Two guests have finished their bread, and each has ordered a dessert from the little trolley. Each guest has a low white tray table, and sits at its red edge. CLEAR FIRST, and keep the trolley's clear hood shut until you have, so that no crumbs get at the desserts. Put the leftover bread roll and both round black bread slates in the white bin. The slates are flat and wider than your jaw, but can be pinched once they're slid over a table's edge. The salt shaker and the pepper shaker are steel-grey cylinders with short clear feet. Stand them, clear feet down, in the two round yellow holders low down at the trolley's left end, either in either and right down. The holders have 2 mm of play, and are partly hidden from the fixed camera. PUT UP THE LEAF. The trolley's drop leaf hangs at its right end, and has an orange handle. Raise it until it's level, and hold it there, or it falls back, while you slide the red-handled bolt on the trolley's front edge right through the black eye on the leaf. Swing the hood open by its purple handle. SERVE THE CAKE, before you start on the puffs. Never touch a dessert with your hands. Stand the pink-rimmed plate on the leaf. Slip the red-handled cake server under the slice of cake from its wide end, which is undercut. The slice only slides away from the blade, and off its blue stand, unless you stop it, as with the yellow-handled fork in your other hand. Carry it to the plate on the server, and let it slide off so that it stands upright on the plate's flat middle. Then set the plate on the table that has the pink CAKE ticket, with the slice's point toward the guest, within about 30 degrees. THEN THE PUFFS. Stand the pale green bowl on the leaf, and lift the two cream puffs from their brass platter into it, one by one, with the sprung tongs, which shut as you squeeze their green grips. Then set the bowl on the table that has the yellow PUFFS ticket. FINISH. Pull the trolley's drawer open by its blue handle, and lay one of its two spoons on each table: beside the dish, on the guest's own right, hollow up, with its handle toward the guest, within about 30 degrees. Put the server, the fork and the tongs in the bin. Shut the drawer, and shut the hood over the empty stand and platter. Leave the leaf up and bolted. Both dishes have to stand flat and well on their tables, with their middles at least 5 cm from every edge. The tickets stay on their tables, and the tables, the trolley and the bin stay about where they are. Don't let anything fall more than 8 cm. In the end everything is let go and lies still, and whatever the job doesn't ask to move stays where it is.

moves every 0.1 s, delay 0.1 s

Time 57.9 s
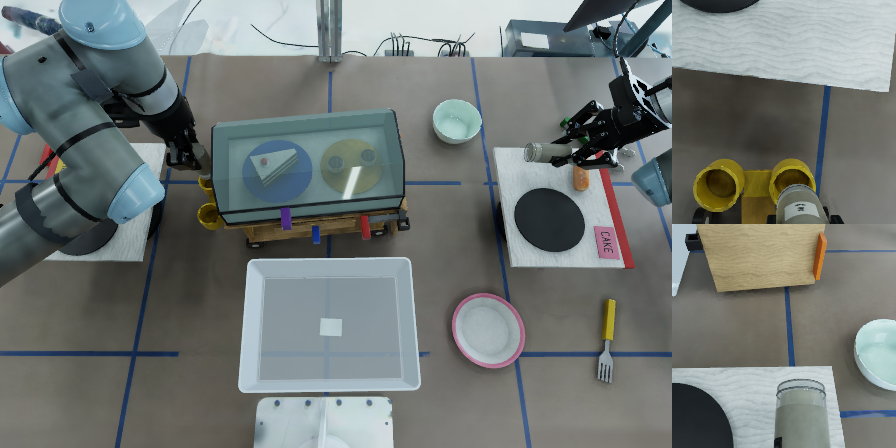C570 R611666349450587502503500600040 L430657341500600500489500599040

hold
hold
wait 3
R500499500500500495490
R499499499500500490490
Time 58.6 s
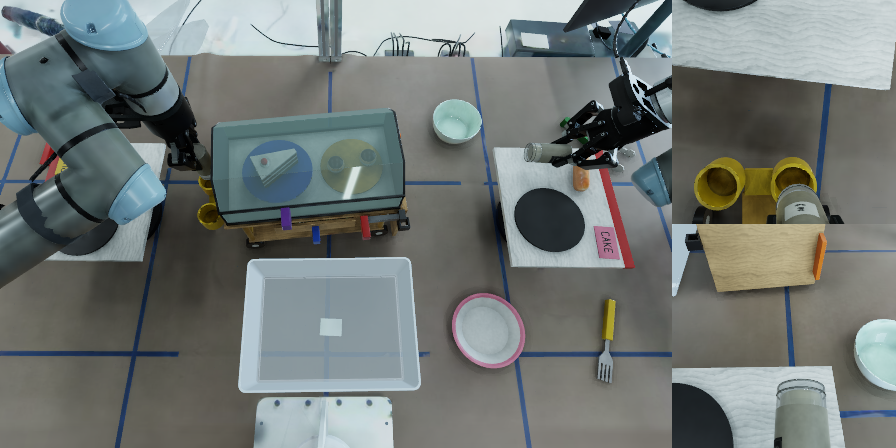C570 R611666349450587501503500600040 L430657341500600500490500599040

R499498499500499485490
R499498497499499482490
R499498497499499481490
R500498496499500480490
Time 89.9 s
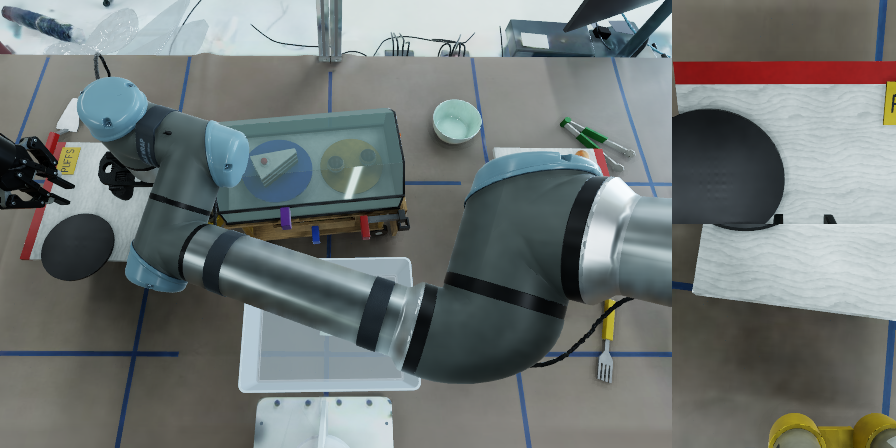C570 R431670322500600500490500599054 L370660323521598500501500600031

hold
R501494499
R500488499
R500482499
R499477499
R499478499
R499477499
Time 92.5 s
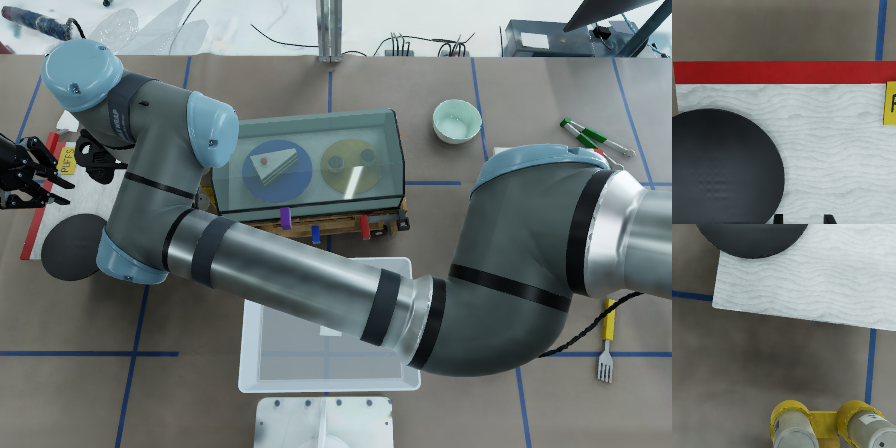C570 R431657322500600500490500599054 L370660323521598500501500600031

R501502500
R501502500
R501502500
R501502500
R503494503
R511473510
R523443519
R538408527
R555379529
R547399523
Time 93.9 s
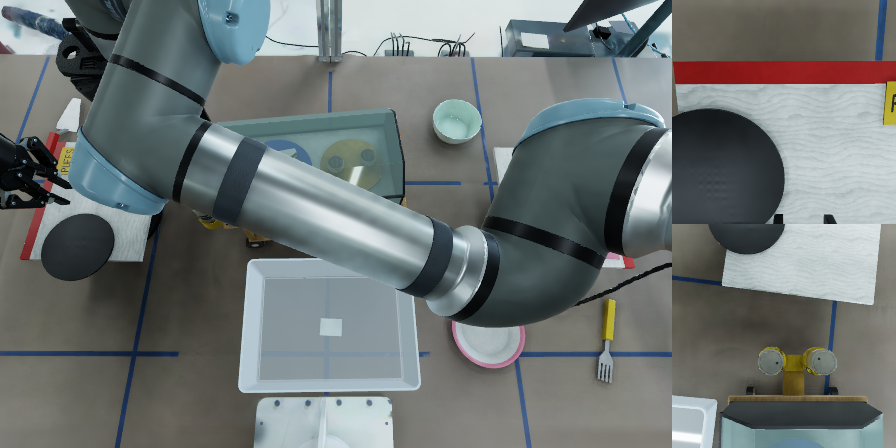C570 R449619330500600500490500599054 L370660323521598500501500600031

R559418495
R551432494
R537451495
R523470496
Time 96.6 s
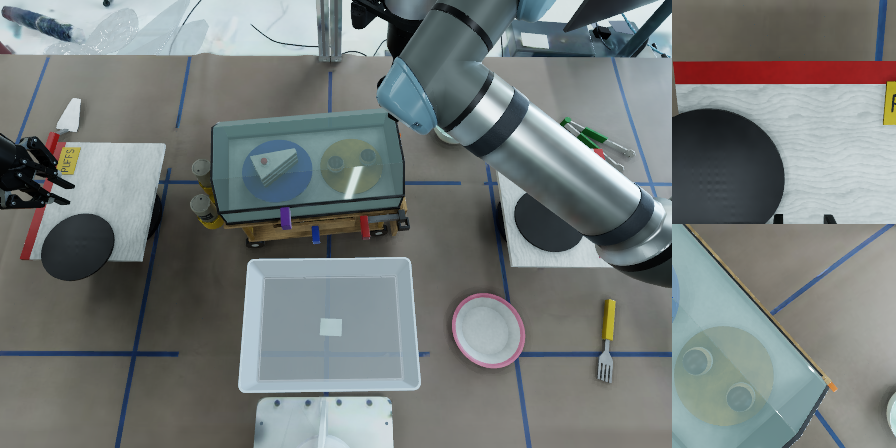C570 R530633353504599490563505578054 L370660323521598500501500600031

R627545506498541497500
R598533503498532498500
R625538496498540497500
R596528495498531498500
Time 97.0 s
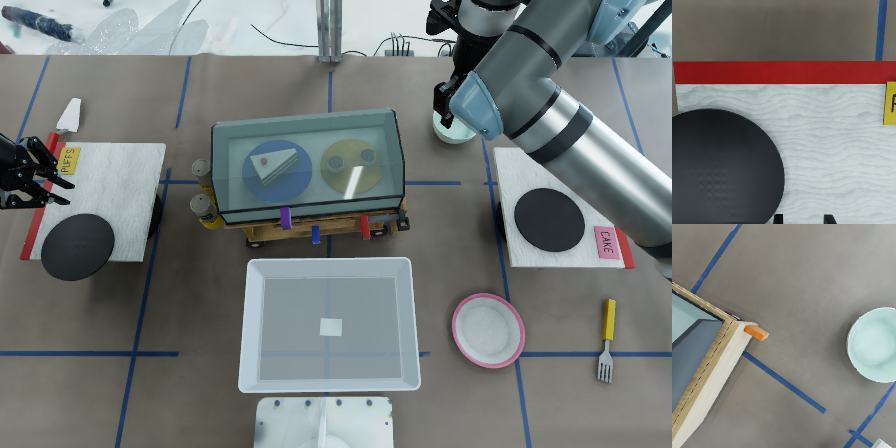C570 R560644355503599487585504552054 L370660323521598500501500600031

R619532487498539497500
R634533478498545497500
R609526480498537498500
R616525473498540498500
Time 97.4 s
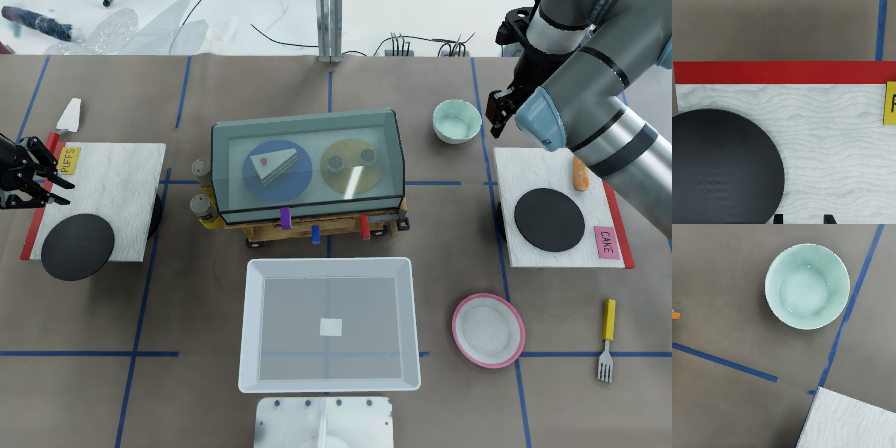C570 R589652352501599485598502522054 L370660323521598500501500600031

R612522467498540498500
R609520464498539498500
R596516464498535498500
R573511470499527499500
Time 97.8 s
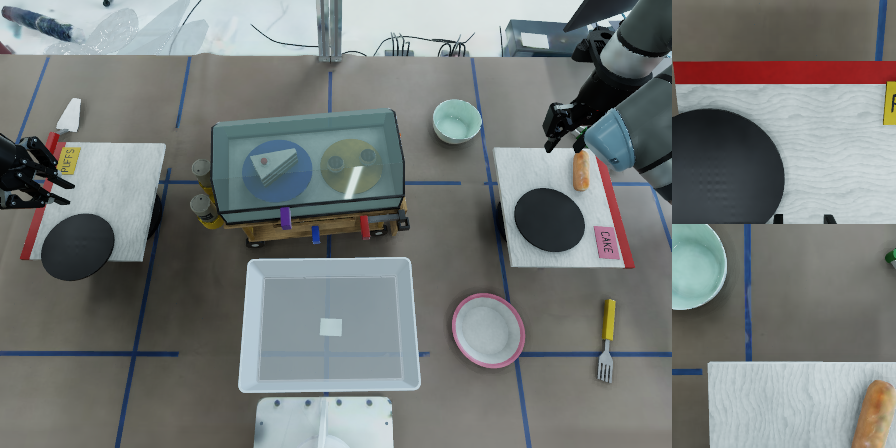C570 R612657345498599483600501494054 L370660323521598500501500600031

R548507479499518499500
R527504487499511499500
R514502493500506500500
R506501497
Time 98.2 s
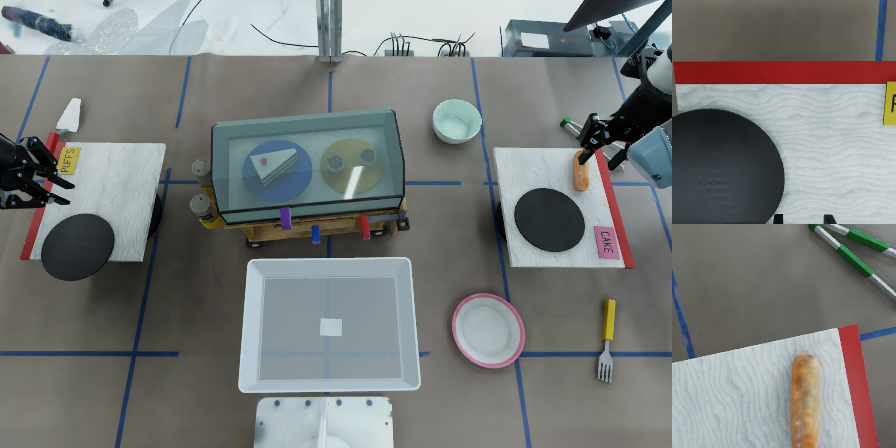C570 R626659339496598483597500476054 L370660323521598500501500600031

R503500499
hold
hold
hold
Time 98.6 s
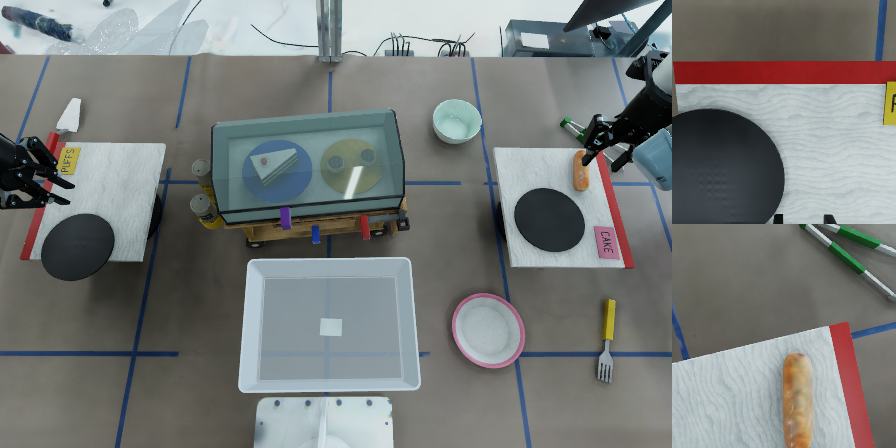C570 R627659339495598483597500474054 L370660323521598500501500600030

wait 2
R500505502502498499500
R501511505505498498500
R502516508507497498500
R502521509509496497500
R503523510509496497500
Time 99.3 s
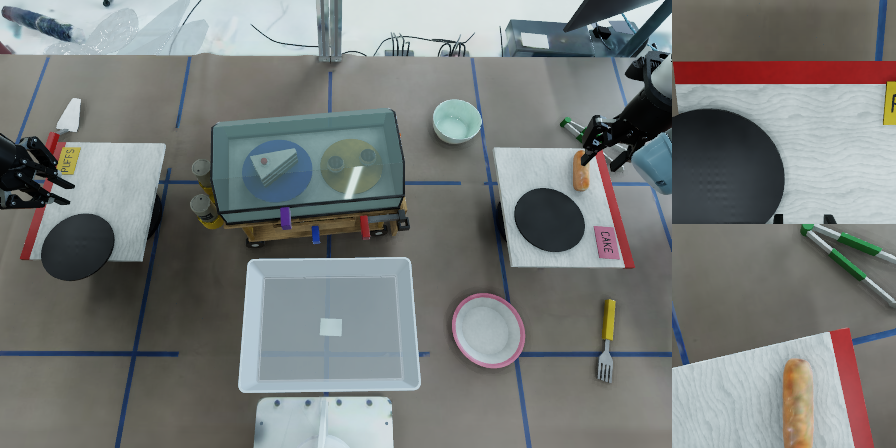C570 R628661341497599488597500476054 L370660323521598500501500600030

R503522510509496498500
R503523508508497498500
R502524506506498499500
R502525505505498499500
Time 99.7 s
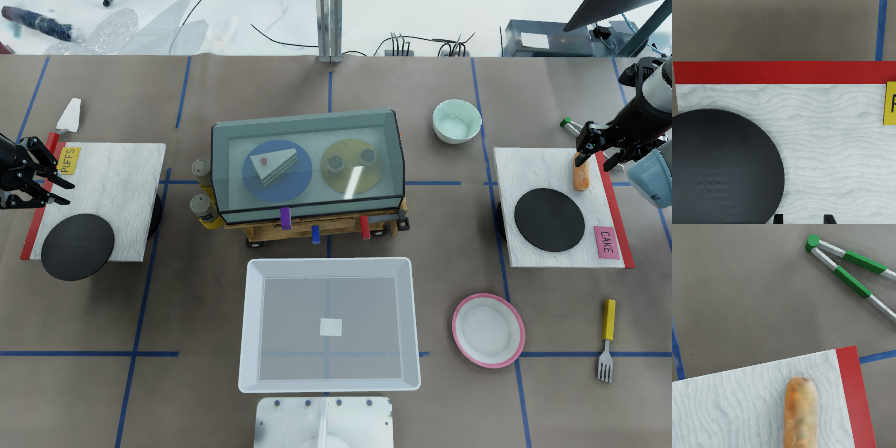C570 R628665343498600494598500479054 L370660323521598500501500600030

R501526504504499499500
R501526503503499499500
R501525503503499499500
R501522502
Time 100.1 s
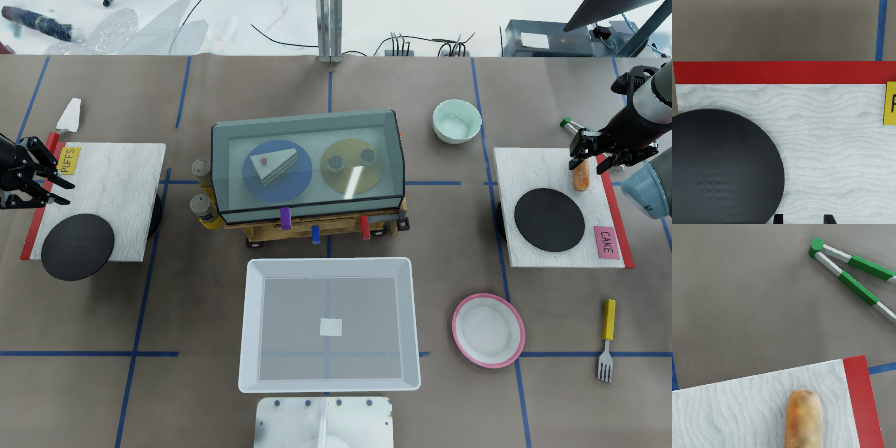C570 R629672344499600498598501480054 L370660323521598500501500600030

R501516501
R501511500
R501507500500500499460
R500504499500500499460
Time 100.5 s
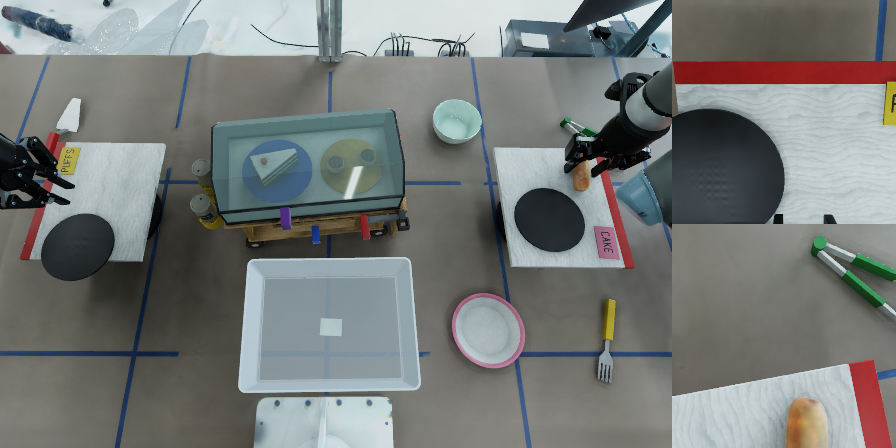C570 R629675344499600500598501480054 L370660323521598500501500600030

R500503499500500499460
hold
R500500500500500500460
R500500500500500500470
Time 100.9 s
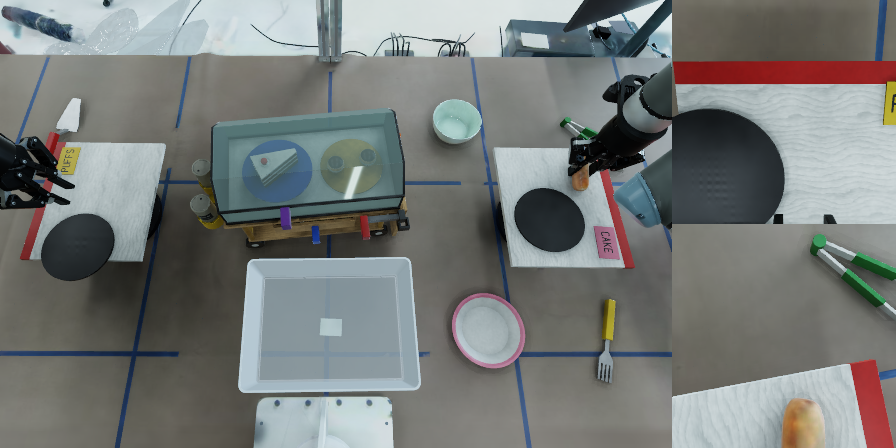C570 R629676344500600500598500480030 L370660323521598500501500600030

R501497498500500500470
R500497499500500500470
R500497499
R500497499
R499497500
R499497500
R500491500
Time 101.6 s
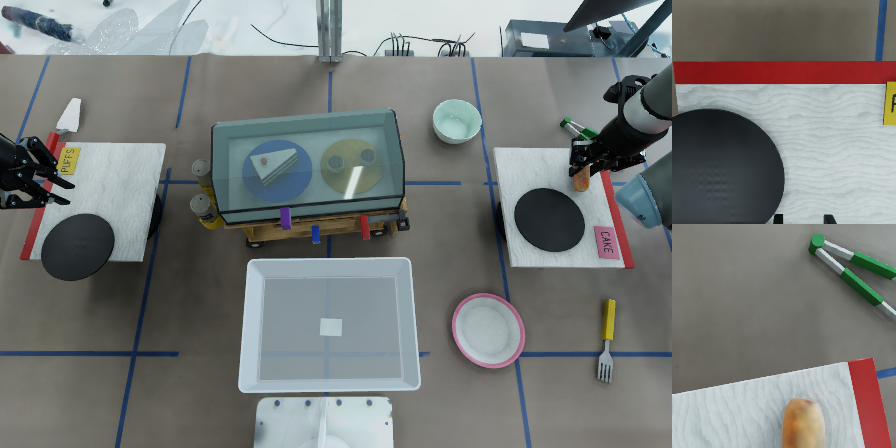C570 R629676344500600500598500480030 L370660323521598500501500600030

R500486500
R500481500
R501477500
R501476500
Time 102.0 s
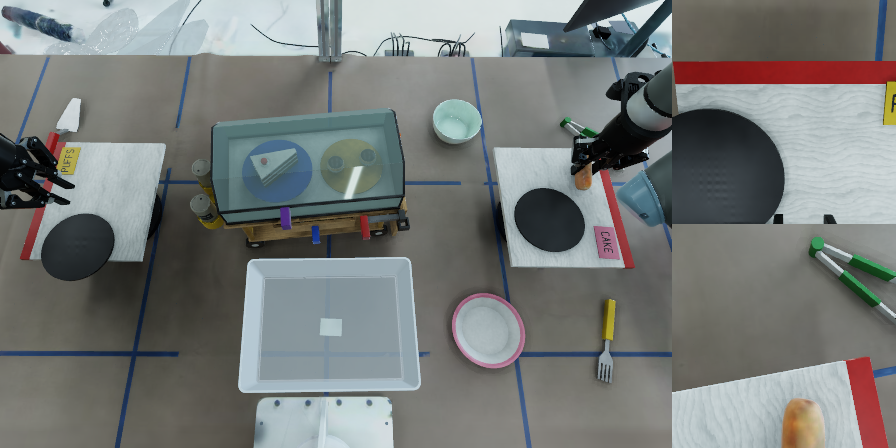C570 R629673344500600500598500480030 L370660323521598500501500600030

R501475501
R500475501
R500480501
R499486501
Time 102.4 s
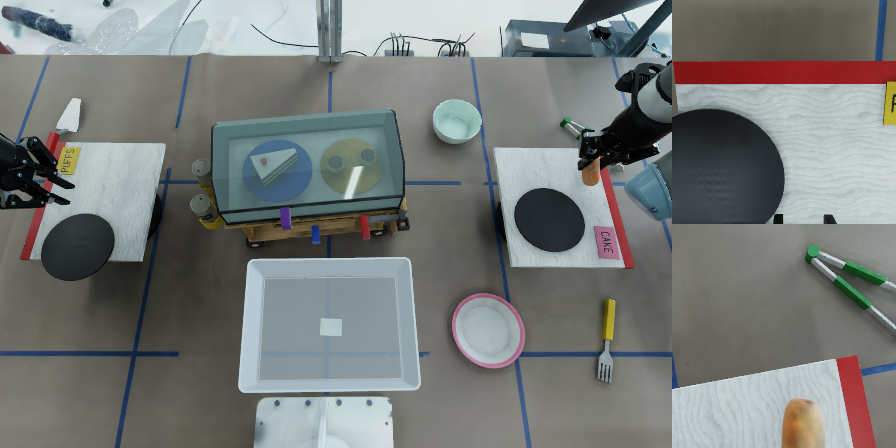C570 R629667344501600500598499480030 L370660323521598500501500600030

R500491501
R500495501
R500497501
R500498501
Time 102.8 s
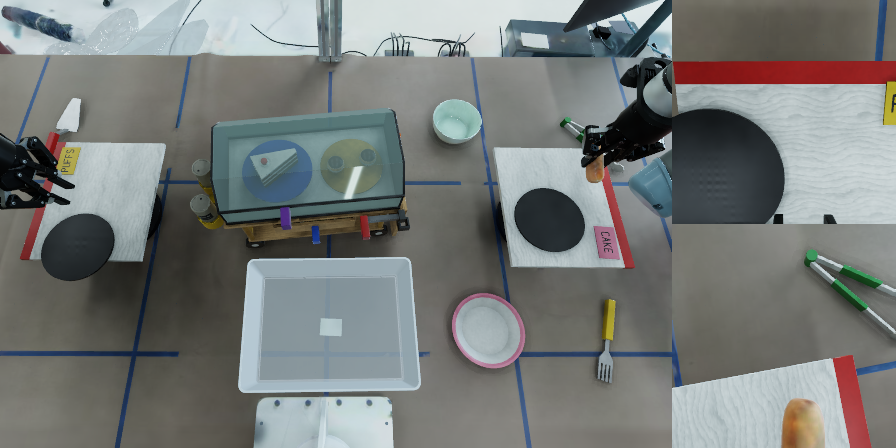C570 R629665344501600500598499480030 L370660323521598500501500600030

hold
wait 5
R490502498499497500490
R464504491497488500490
R425508479495475501490
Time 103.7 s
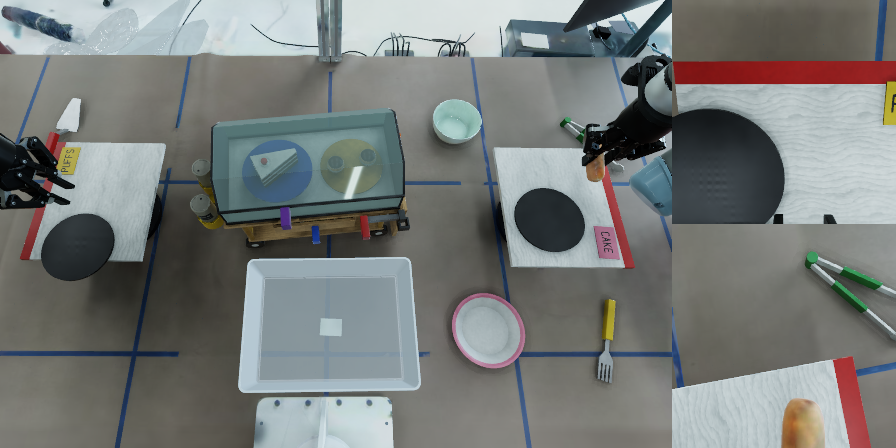C570 R628664344500600500598500481030 L370660323521598500501500600030

R381511460492460501490
R395509463493465501490
R368509443491455502490
R400506453493466502490
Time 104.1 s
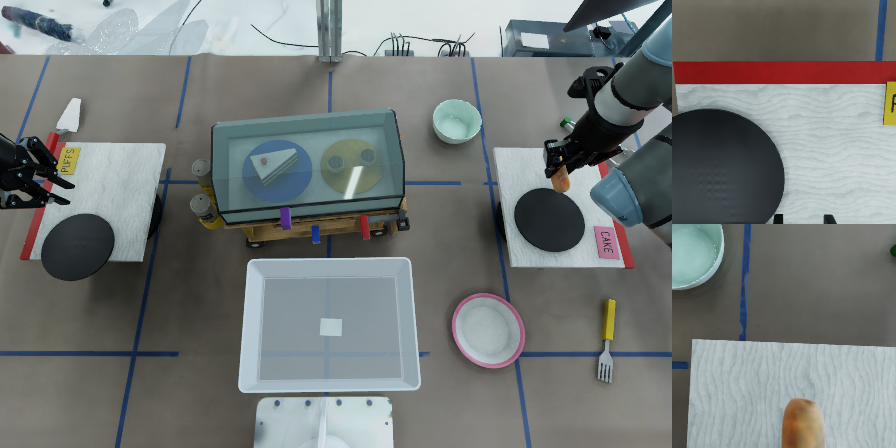C570 R607666338500600495600500506030 L370660323521598500501500600030

R375504430491455504490
R404503443493465503490
R381499418491455505490
R409498434493465504490
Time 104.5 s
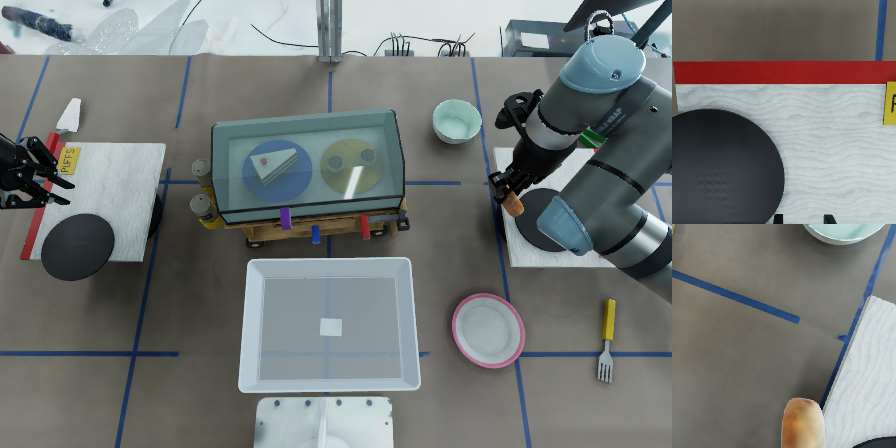C570 R580668324500599488592504538030 L370660323521598500501500600030

R391494410492456507490
R418494429494467505490
R407489410492460507490
R407484400492457509490
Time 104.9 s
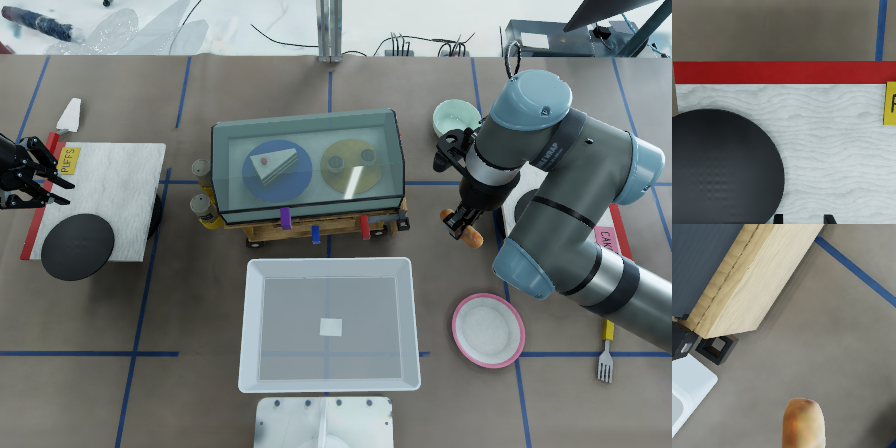C570 R555667306501598482575511565030 L370660323521598500501500600030

R426486418493465507490
R433484419493467508490
R450486435495475506490
R466490454496482504490
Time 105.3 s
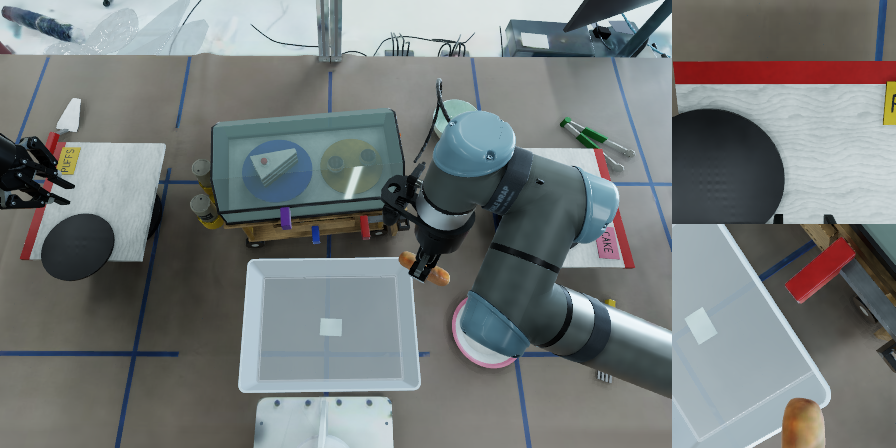C570 R536663286501597476551520584030 L370660323521598500501500600030

R479494470498489503490
R489497483499494501490
R495499491499497501490
R498500495
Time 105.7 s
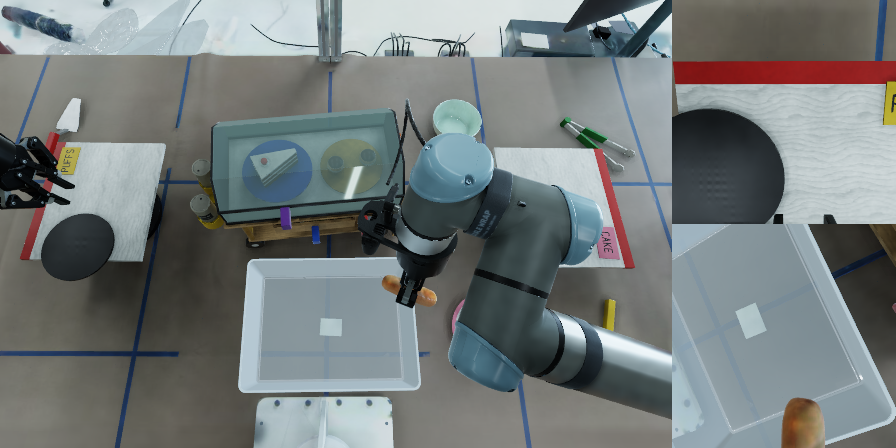C570 R530661277501597474541523588030 L370660323521598500501500600030

R499500497
hold
hold
hold
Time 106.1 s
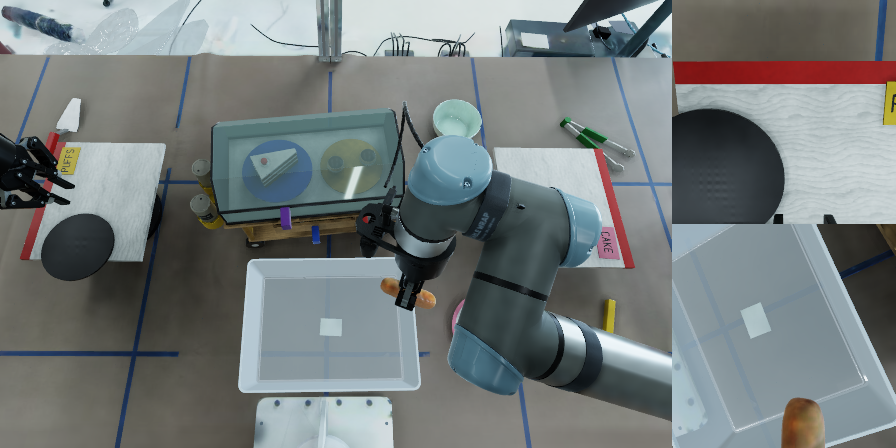C570 R529661276501597474540524589030 L370660323521598500501500600030

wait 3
R490510497500497501490
R464534484498488503490
R431564463495477506490
R403589440493468510490
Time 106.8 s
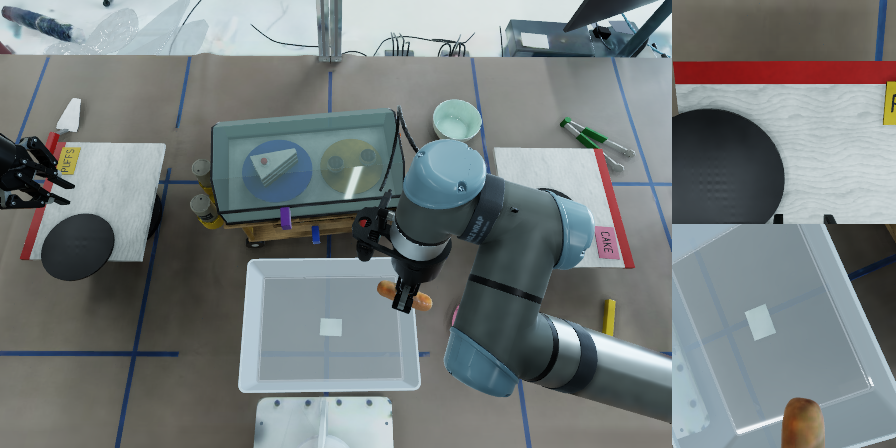C570 R526664275501596473536525590030 L370660323521598500501500600030

R416576445494472509490
R415578434494471510490
R431563440495476508490
R451546455496483506490
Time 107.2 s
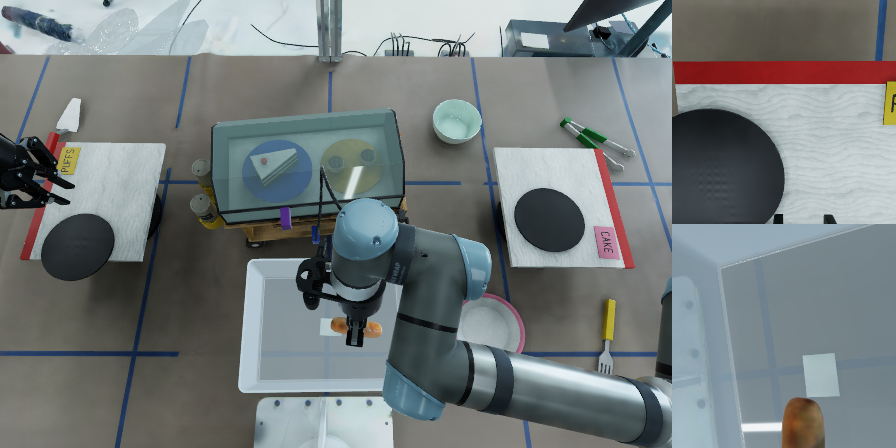C570 R506683262500595468512532594030 L370660323521598500501500600030

R468529470498489504490
R483516483499494502490
R491508492
R496504497
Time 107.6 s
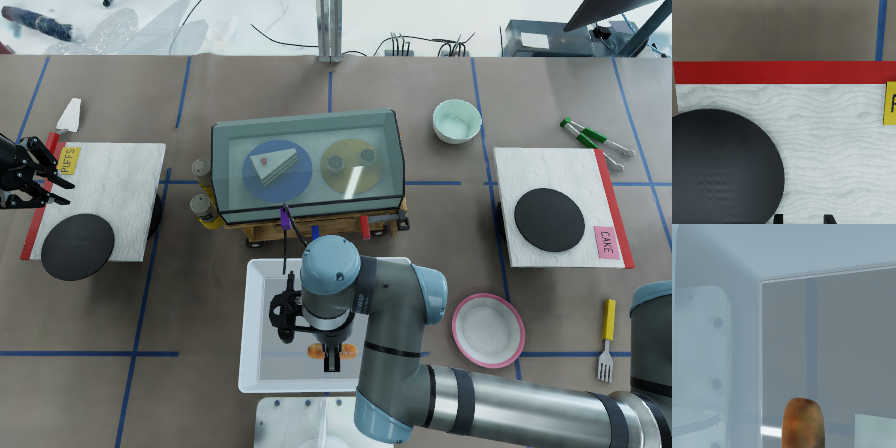C570 R496691253500594466500534594030 L370660323521598500501500600030

R498502499
hold
hold
hold
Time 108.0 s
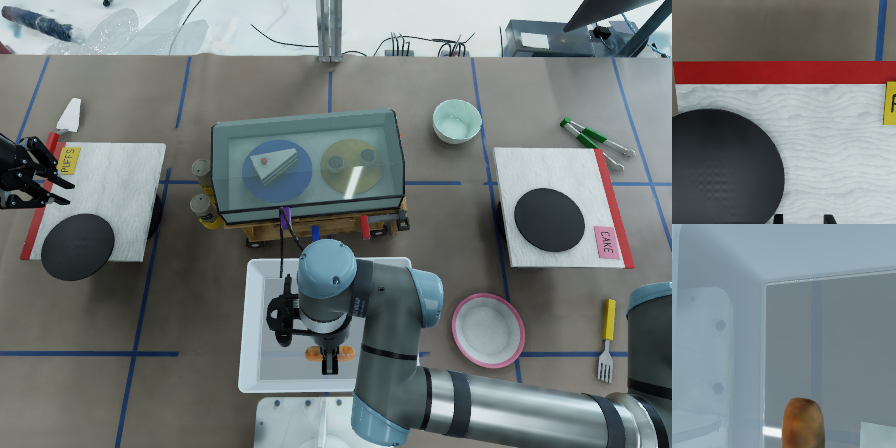C570 R495692252501594466499534594030 L370660323521598500501500600030

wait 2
R501506500
R501512500
R501518500
R501521500
R501519500
R501514500
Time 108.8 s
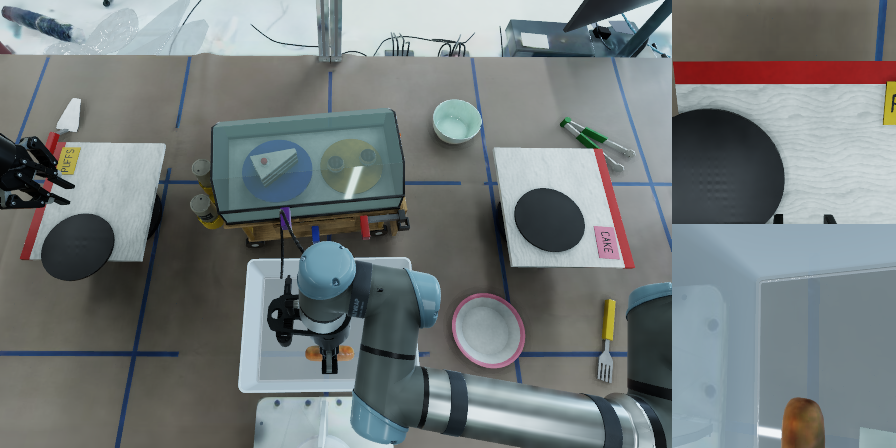C570 R495695252500594466499534594029 L370660323521598500501500600030

R501509500
R501506499500500500514
R501503499500500500510
R501502499500500500510
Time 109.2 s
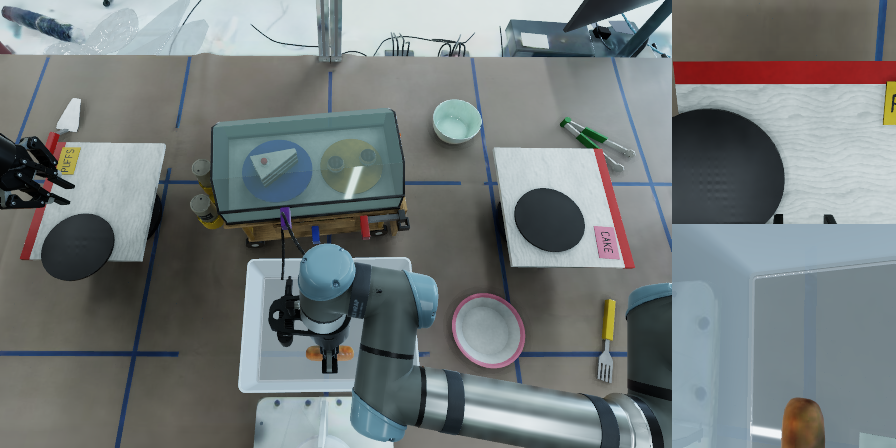C570 R495698252500594466499534594029 L370660323521598500501500600030

R501501500500500500510
R501500500500500500509
hold
hold
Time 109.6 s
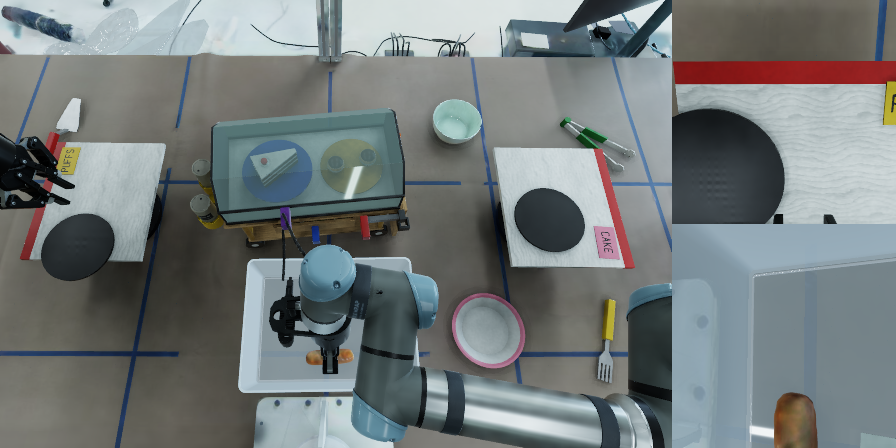C570 R495699252500594466499534594039 L370660323521598500501500600030

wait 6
R499494502
R499489504
R499483506
R499479507
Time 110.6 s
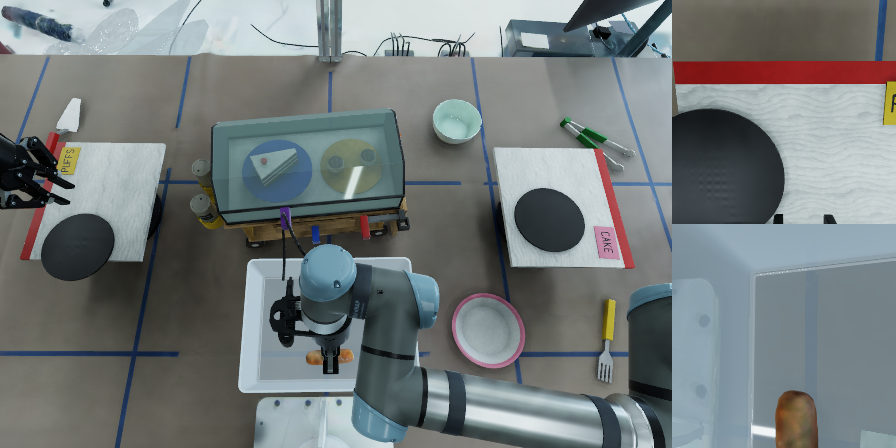C570 R496697252501594466499534594039 L370660323521598500501500600030

R499482506
R499481505
R499480504
R499478503
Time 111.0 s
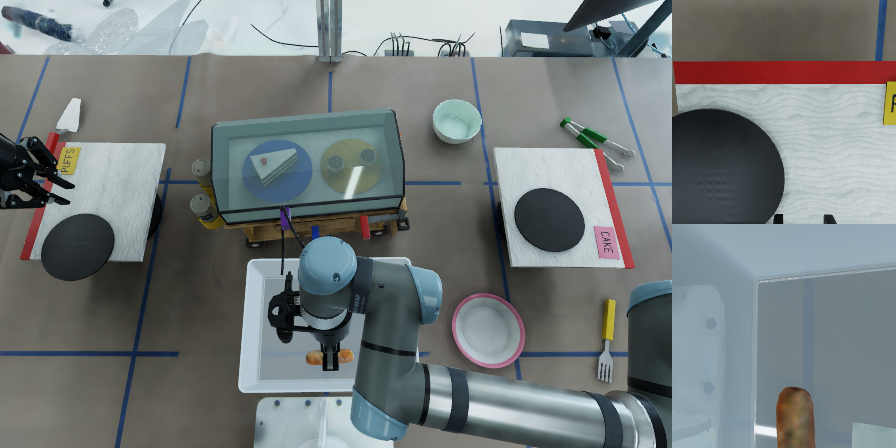C570 R496693254501594466499534594039 L370660323521598500501500600030

R499478502
R499483501
R499488501
R499493501
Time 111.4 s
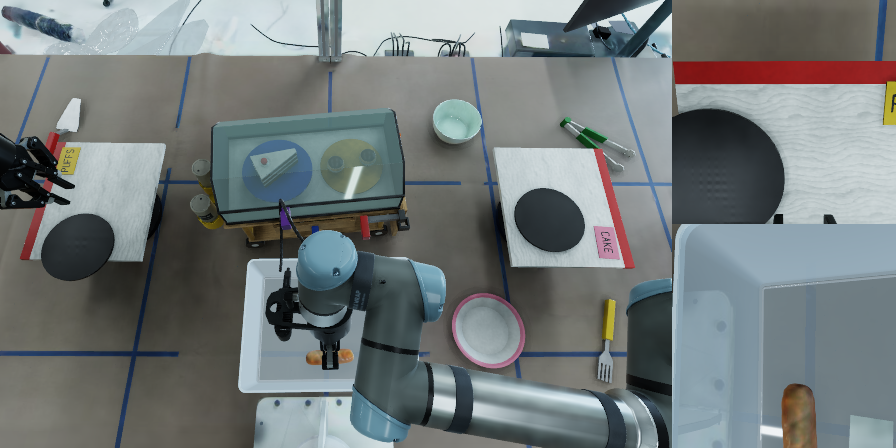C570 R496688254501594466499534594039 L370660323521598500501500600030

R499496501
hold
hold
hold
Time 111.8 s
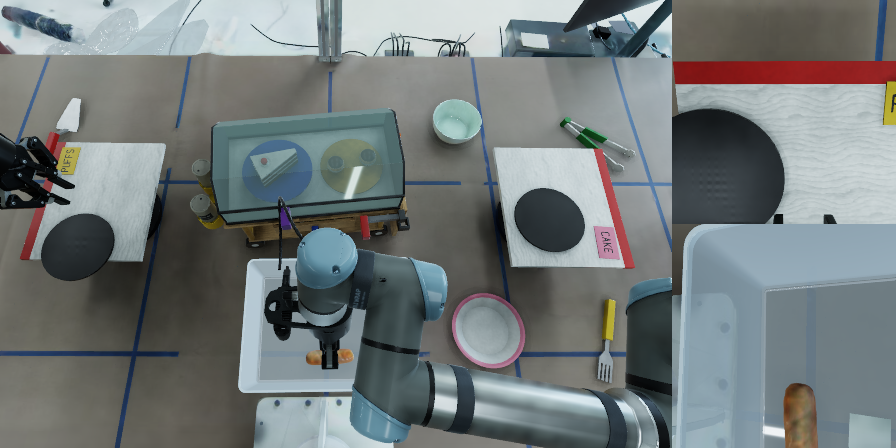C570 R495687254500594466499534594039 L370660323521598500501500600030

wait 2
R524492525503500499500
R577469574509499497500
R577469572509499497500
R622445601514499495500
